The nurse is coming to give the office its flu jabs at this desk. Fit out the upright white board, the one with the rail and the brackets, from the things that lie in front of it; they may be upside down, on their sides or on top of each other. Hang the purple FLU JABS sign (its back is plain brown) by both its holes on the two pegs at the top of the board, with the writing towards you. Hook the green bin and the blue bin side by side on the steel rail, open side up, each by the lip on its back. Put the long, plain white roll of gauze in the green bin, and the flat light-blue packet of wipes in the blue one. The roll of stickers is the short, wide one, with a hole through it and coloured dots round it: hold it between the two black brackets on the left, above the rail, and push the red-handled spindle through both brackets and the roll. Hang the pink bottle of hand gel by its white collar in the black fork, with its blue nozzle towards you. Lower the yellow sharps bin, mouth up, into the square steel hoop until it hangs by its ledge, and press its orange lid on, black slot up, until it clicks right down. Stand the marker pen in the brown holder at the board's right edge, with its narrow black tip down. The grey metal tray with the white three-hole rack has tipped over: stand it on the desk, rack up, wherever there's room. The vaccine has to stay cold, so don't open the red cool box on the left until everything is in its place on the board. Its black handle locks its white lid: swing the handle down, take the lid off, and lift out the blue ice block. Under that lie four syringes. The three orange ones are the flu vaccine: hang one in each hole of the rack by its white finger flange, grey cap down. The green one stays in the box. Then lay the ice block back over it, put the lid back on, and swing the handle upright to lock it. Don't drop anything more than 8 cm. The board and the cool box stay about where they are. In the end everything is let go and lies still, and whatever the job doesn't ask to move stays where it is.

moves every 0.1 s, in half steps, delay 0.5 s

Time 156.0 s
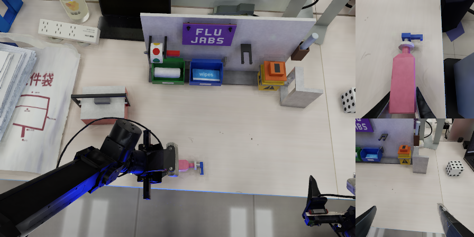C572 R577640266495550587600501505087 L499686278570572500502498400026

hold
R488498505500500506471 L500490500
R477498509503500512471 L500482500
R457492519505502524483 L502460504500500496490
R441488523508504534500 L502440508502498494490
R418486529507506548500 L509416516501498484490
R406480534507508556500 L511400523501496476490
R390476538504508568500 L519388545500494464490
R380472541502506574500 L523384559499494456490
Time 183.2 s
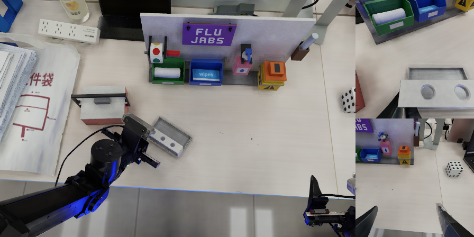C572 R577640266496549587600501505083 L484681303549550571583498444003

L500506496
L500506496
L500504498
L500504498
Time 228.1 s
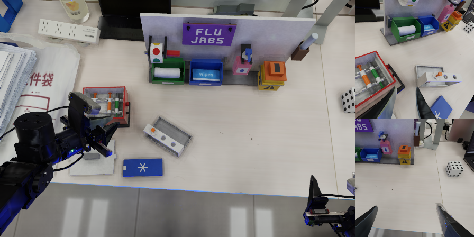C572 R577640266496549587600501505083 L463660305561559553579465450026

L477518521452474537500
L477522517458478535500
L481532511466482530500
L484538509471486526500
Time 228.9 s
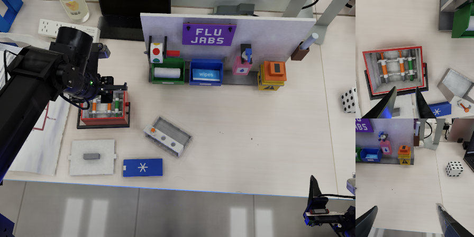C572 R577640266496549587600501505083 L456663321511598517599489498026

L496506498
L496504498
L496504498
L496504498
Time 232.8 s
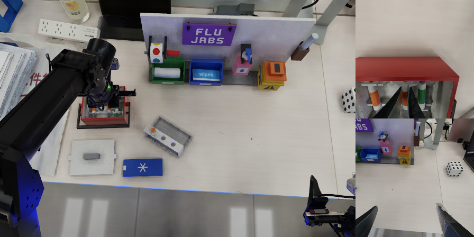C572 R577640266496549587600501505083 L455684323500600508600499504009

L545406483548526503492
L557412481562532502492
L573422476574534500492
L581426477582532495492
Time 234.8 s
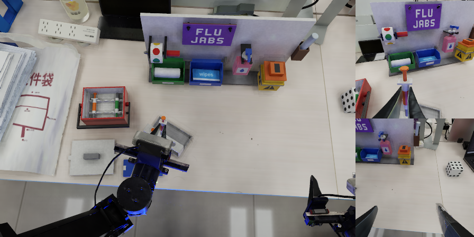C572 R577640266496549587600501505083 L494658297529514595595502470009

L504494500
L504494498
L504494498
L502494500
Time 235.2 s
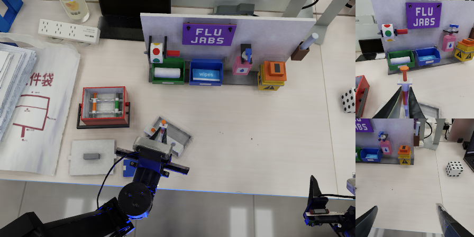C572 R577640266496549587600501505083 L494660297529512595596500471009

L502496500
hold
hold
hold
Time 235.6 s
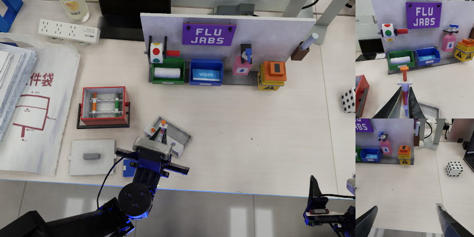C572 R577640266496549587600501505083 L494660297529512595596500471009

hold
L500506498496502500492
L500512498494502500492
L500516498
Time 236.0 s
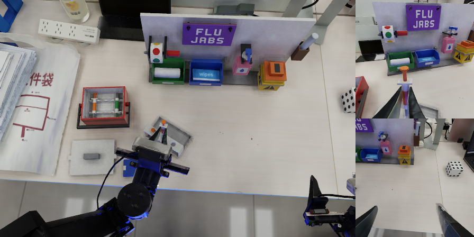C572 R577640266496549587600501505083 L494659297529511595596500470009

L500516498
L500516498
L498514498
L498512498
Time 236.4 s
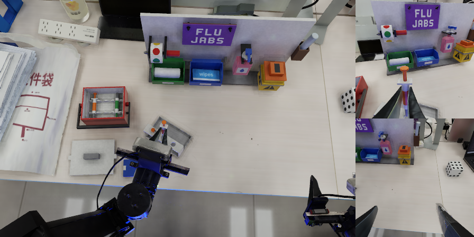C572 R577640266496549587600501505083 L494660296531512594595500469009

L498510498
L498506500
hold
hold
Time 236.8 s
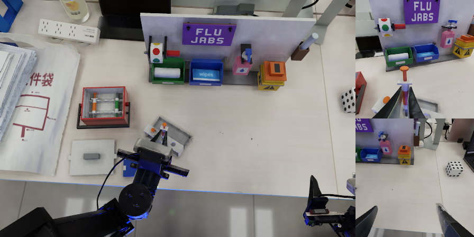C572 R577640266496549587600501505083 L494663296531514594595500469009

hold
hold
L500504498
L500510498
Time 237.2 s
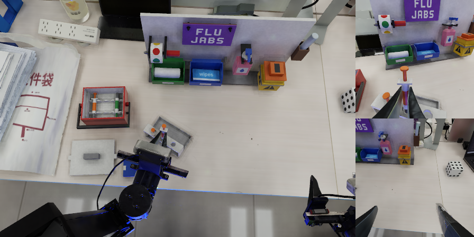C572 R577640266496549587600501505083 L494665296531513594595500469009

L500516496
L498516498
L500514498
L500512498498500500492
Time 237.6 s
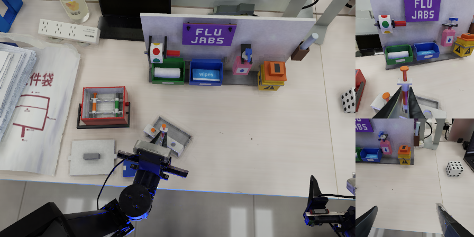C572 R577640266496549587600501505083 L494665296531513594595499469009

L500508498
L500504498
L500504498
L500504498
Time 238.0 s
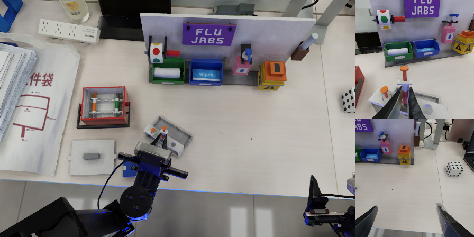C572 R577640266496549587600501505083 L494668295531513594595499469009

L500504498
L500504498
hold
hold
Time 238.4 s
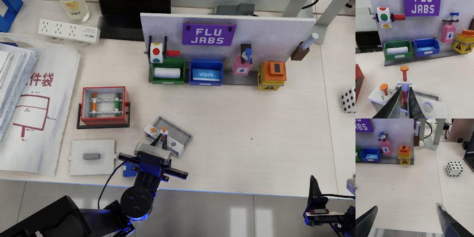C572 R577640266496549587600501505083 L494668295531514594595499469009

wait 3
L500500500500500500519
L500500500500500500519
L500500500500500500514
hold
hold
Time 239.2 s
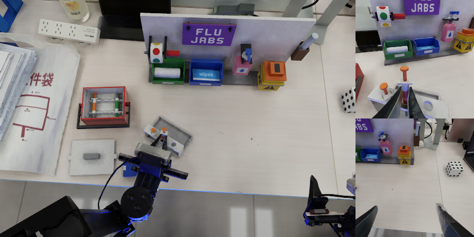C572 R577640266496549587600501505083 L494669295531514594595499469009

hold
hold
L498498496
L495498490
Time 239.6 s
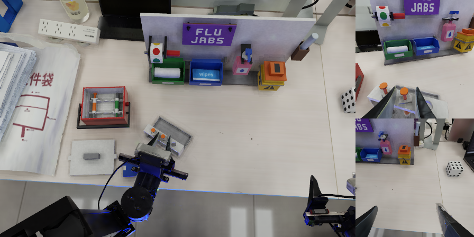C572 R577640266496549587600501505083 L494669295531514594595499469026

L490496475
L488490463
L483484451500498498500
L479482447498498500500
L471484458492496508500
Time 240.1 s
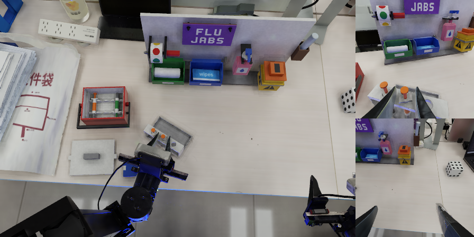C572 R577640266496549587600501505083 L494670294531515594595500469026

L464488468487494517500
L459490488479492523500
L456496505474492528500
L451500521466492530500
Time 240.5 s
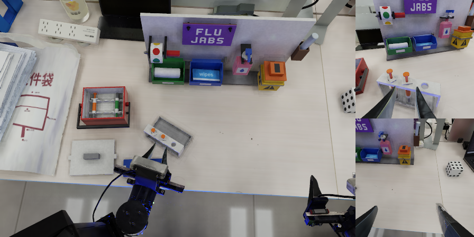C572 R577640266496549587600501505083 L491667285531516594595500468026

L450500529462492530500
L444498541454490529500
L439498548448488529500
L431498554441484525500
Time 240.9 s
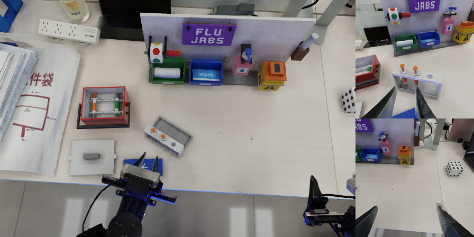C572 R577640266496549587600501505083 L485663282525528593596506472026

L427498556435482522500
L427502558433478516500
L429504554435476512500
L435510550436476508500
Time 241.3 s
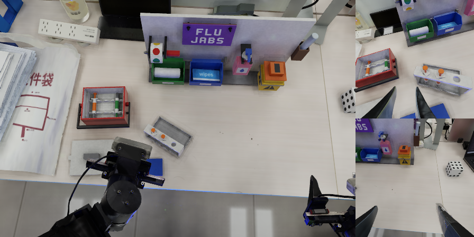C572 R577640266496549587600501505083 L475660292511554583596515477026

L439510546440476504500
L446516539446476499500
L452520533452476497500
L461532524460480496500
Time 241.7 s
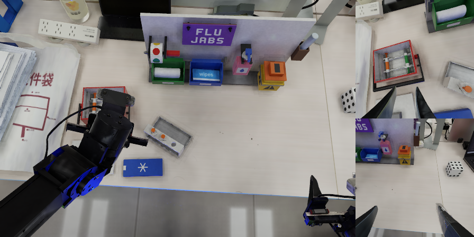C572 R577640266496549587600501505083 L462658306494582557597517485026

L467538518466482496500
L476540507476488497500
L484538503484492499500
L492524498492496500500
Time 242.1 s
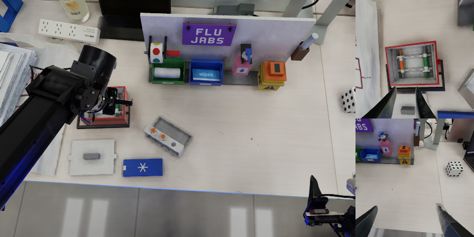C572 R577640266496549587600501505083 L452661318487596526599514496026

L496514498
L498504498
hold
hold
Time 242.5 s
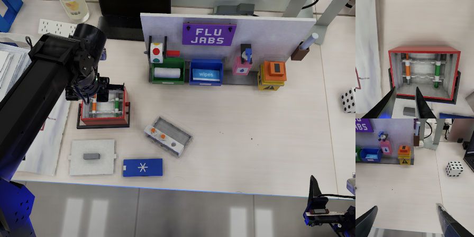C572 R577640266496549587600501505083 L447670321487599509599513503026

L498498498
L498498498
L498498498
hold
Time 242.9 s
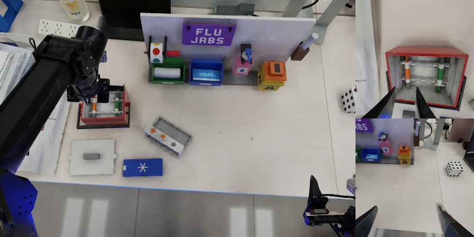C572 R577640266496549587600501505083 L447671322487599508599513504026

hold
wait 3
L498510500500500500489
L496522502500500500489
L492538504500500500493
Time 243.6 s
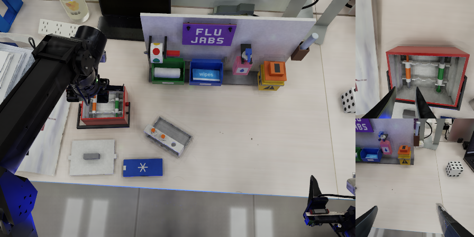C572 R577640266496549587600501505083 L447671321487599507599513504026

L492548508
L492552508
L494550508
L496536508
L498524508
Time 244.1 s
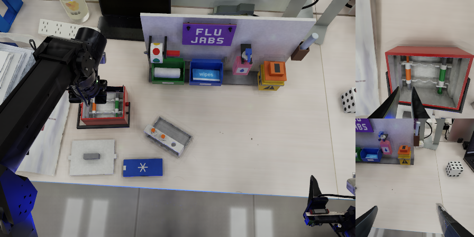C572 R577640266496549587600501505083 L446674321487599507599513504016

L500510504
L500504502
hold
hold
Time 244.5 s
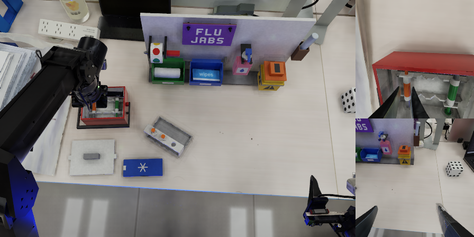C572 R577640266496549587600501505083 L444683322487599506599513505015

L500502502502502500485
L500502502502502500485
L500502500500500498492
L500500500500500498493
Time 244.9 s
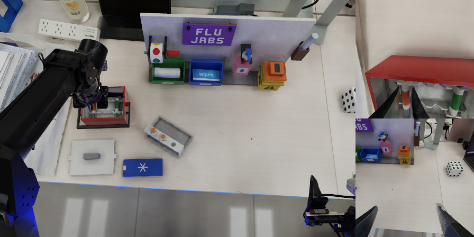C572 R577640266496549587600501505083 L444685322487599507599513505015

L500500500500500500493
hold
hold
hold
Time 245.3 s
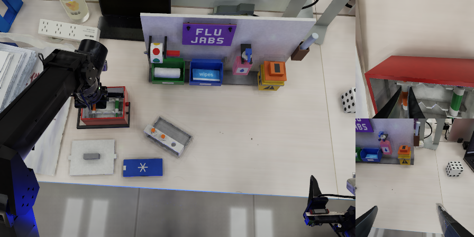C572 R577640266496549587600501505083 L444685322487599507599513504009

hold
L500490500
L500480500
L500458500502502500492
L502438498
L518416491516510501492
L531406486528518500492
L561406478546530499492
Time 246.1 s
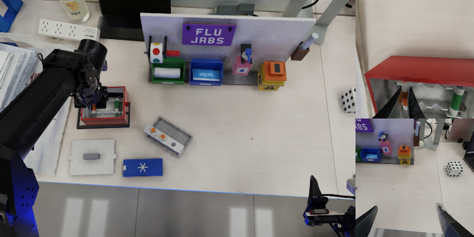C572 R577640266496549587600501505083 L444684322487599507599512504009

L579412475560538498492
L600422470572540496492
L613428471580540489492
L616438469581534481492
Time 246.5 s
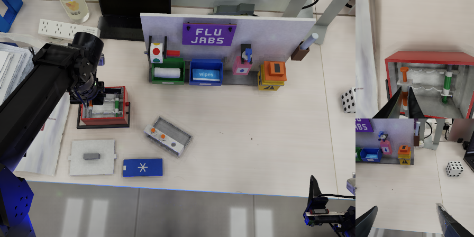C572 R577640266496549587600501505083 L447671321488598516599512500009

L618440467581532477492
L612446467574526472492
L608450468568522468492
L596462468560516464492
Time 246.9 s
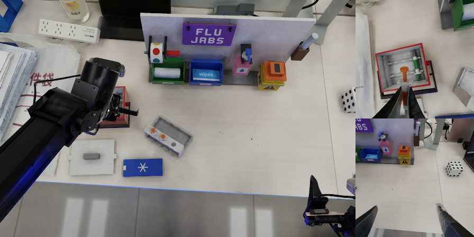C572 R577640266496549587600501505083 L465658312500584554597514479009

L584468469554514465492
L566482472542510467492
L555490473536508470492
L535502480527504474492
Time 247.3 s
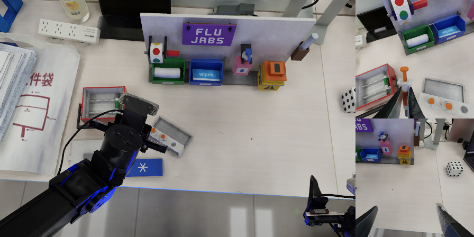C572 R577640266496549587600501505083 L486653302524552582593513464009

L523512485521504479492
L510512491513502485492
L504514494509500489492
L502506496506500494492
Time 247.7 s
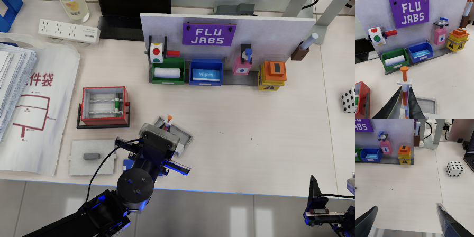C572 R577640266496549587600501505083 L499654295538523589591506459009

L502502498
L502494502
L502494502
L502494500
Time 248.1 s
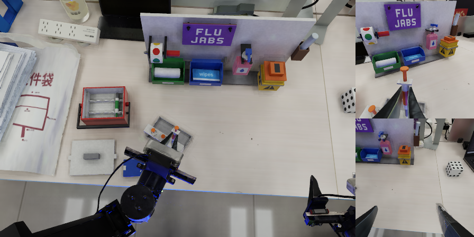C572 R577640266496549587600501505083 L501659293542513590591503458009

L502494500
L502494502
L502496502
L502496500
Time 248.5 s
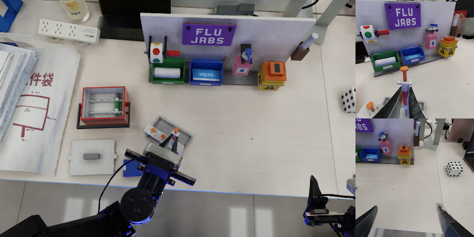C572 R577640266496549587600501505083 L501660292542512590591502458009

L502498500
L502504500498500500492
L502508500494500500492
L500516498
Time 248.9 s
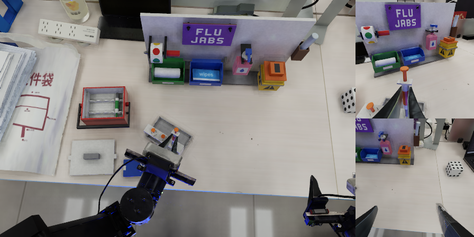C572 R577640266496549587600501505083 L501659292542512590591502458009

L500520496
L498518496
L498518496
L498516498
L498514498
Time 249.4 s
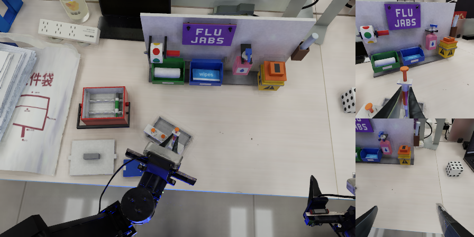C572 R577640266496549587600501505083 L501660292542513590591502458009

L498508498
hold
hold
hold
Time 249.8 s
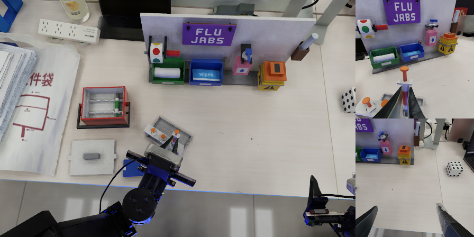C572 R577640266496549587600501505083 L501663292542514590591502458009

hold
hold
hold
L498506498
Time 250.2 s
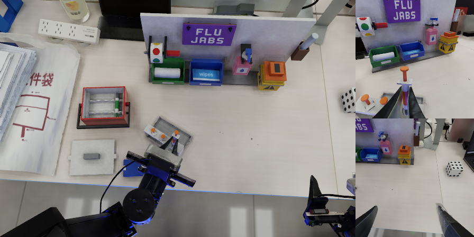C572 R577640266496549587600501505083 L501664292542513590591501458009

L498512498
L500514498
L500514498
L498514498
L498512498
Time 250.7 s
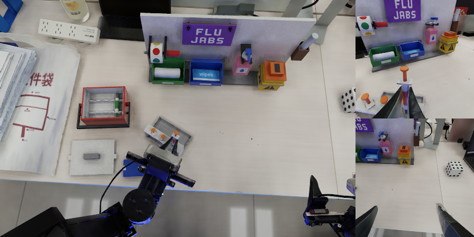C572 R577640266496549587600501505083 L501665292542514590591501458009

L500504500
hold
hold
hold
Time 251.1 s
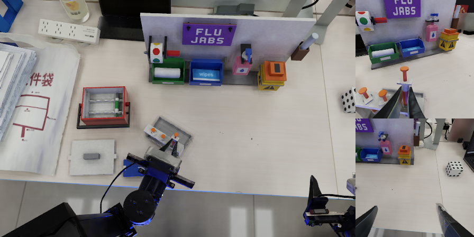C572 R577640266496549587600501505083 L501668291542514590591501458009

L500498500500500500519
L500498500500500500519
L500500500500500500514
hold
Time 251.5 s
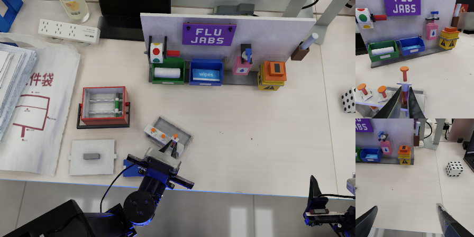C572 R577640266496549587600501505083 L500669291542514590591501458009

hold
hold
hold
L498500494
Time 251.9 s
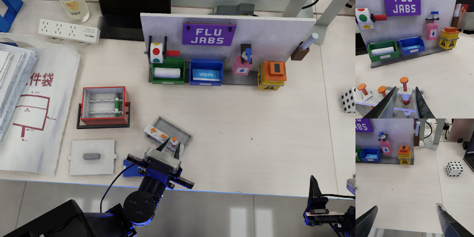C572 R577640266496549587600501505083 L500669291542514590591501458026

L495498490
L488496475
L482492461
L477490451498502504500
L475488449499502510500
